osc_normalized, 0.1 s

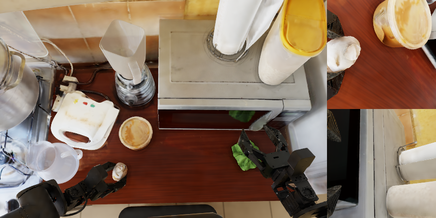R 382 -266 260, 90 24 -38, 19 -97 -16, 74. L 280 184 21, 41 -53 -74, -79 -62 0, 47. Camera 164 22 1084, 33 -1 -94, -3 -100 0

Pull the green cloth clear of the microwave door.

[-0.042, -0.051, -0.147, -0.028, 0.103, -0.048, -0.87, -0.005, 0.006, 0.079, 0.000, 0.000, 0.000, 0.91]
